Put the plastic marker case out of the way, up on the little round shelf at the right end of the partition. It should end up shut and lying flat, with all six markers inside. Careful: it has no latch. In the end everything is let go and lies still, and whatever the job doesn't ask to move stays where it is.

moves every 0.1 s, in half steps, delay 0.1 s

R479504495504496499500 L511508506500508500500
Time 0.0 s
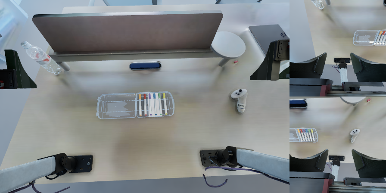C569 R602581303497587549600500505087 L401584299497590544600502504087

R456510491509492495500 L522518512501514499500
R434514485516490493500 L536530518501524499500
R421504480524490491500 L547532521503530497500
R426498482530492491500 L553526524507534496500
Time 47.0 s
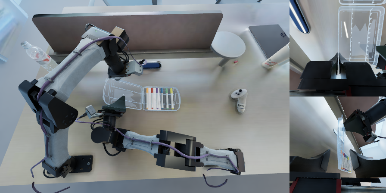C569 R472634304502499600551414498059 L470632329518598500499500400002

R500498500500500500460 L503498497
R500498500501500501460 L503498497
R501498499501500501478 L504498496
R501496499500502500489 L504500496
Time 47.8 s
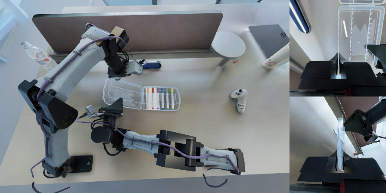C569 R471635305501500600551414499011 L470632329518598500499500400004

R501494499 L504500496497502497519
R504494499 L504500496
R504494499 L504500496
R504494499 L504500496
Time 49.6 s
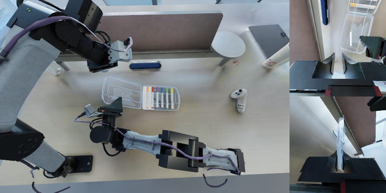C569 R471631305501499600555416499010 L464599325530591529513526404025

R521468494500500533490 L467454529526452487505
R521464494501500545490 L467450529527448485505
R521466494501498554490 L469456529527446483517
R522470491502498558490 L474462530526444481514
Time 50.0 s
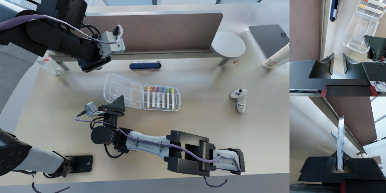C569 R475624304501499600565424499010 L460592324529586541532532411032

R519476488501498559490 L478470532523444478525
R515476486501496562490 L482472536522442477517
R513476482501496565490 L487476536521442475524
R512476481501494565490 L490478536519442474514
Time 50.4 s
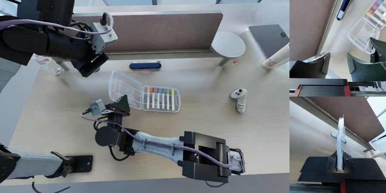C569 R479619303501499600580439499010 L457588323526582551551534421059

R512480481501494565490 L496480534519442474518
R512484483502496564490 L500482533519444471510
R509488480501494565490 L503482533519444471509
R509490478501494568490 L506484533518444469500
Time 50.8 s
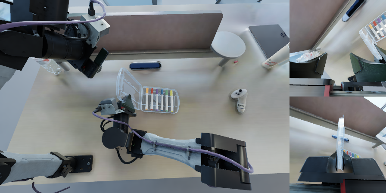C569 R485615301501499600593464499010 L455586324519578560574528439083

R509490475502494569490 L510500534512460478500
R506492475502492572490 L512518536505474487500
R505498473502492572490 L510518534506484495500
R506500475502492572490 L509514533506490497500
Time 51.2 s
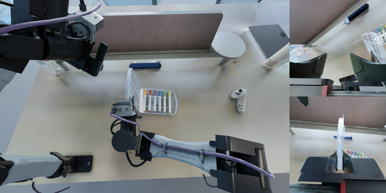C569 R490614299501499600599489499010 L455586324516576563585521452085

R505502476500492574490 L507514534507492499500
R505504476500492574490 L507514534507492499500
R505508476500492574490 L507514534507492499500
R504512477500490574490 L507514534508492500500
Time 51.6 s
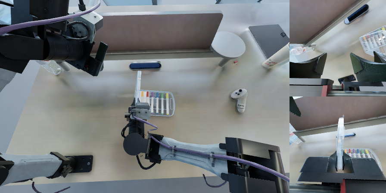C569 R495615297500500600599516500010 L455586324516576563586520453085

R504516477500490574490 L507512534508492500500
R505516479500490574490 L507512534508494500500
R505520482499490575490 L509510536508494500500
R506524483499490575490 L509510536508494500500
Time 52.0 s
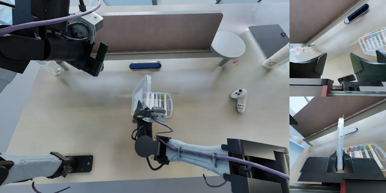C569 R499620295500500600591541500010 L455586324516577562586520453085

R509536486499492575490 L509508536508494500500
R510548490499492572490 L509508536508494500500
R507554493499492561507 L509508536508494500500
R506560497498492551500 L507508534508494500500
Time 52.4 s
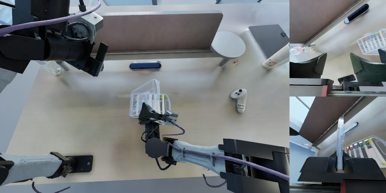C569 R505624294500500600576565500010 L455586324516577562586520453085

R497554497499492537514 L509508536508494500500
R492546497498490527513 L507510534508494500500
R492534497495486521512 L509510533508494500500
R499530496491482517500 L507510531506494500500
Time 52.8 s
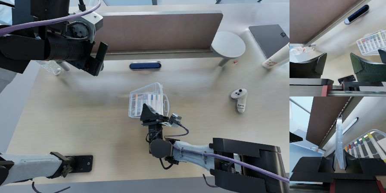C569 R506628294499500600562578500023 L455586325516576563586521454085

R504536493482478516506 L509512530506494500500
R503532492475472518500 L508512529506494500500
R500542489467470517507 L508512529506494500500
R501562483459468511500 L508512529506496500500
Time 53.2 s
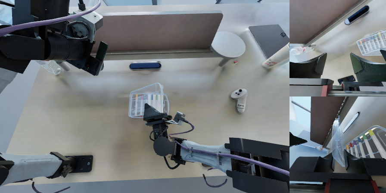C569 R508627294491505599552586500029 L455586325516576563587520454085

R499576479452468507506 L508512529506496500500
R505582476448470503500 L508512529506496500500
R505582476445476502500 L508512529506496500500
R504582475443484501500 L508512529506496500500
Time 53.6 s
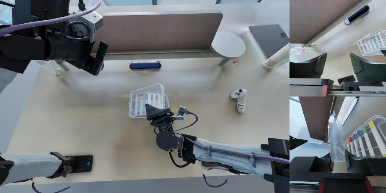C569 R508629293477521595543590491036 L455586325516576564587520454085

R505582473448490500500 L508512526504496502500
R505578476453496500500 L505510520
R501564483465500503500 L502504511
R499552487476502506500 L501498504
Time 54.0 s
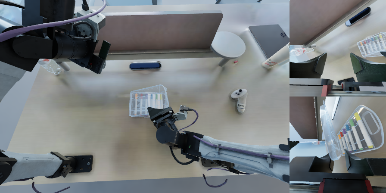C569 R511638290473541587543586473036 L456588328514575565587522456085

R499534476487504504500 L503496503
R504524461494506500500
R510522447497504494500
R513516441500502492500
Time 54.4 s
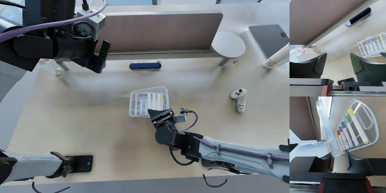C569 R511640286472545585539586467036 L456588328514575565587522456085

R520512460502504490500
R524514470502500487500
R523518475501496483500
R519518474502492482500
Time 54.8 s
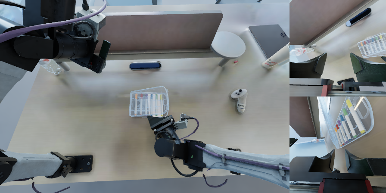C569 R511638279470546584539586467036 L456588328514575565587522456085

R516520474502492482500
R515524475501490480500
R516526476501490477500
R512530486501492480500
